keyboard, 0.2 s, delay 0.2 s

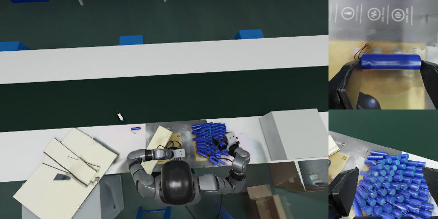R 324 905 184, -36 60 71, 90 4 42, 80. L 97 1086 95, 56 82 5, 9 0 -100, 67. Camera 1104, 0 93 36, 100 0 0

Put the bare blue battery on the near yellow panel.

L> r1 z13
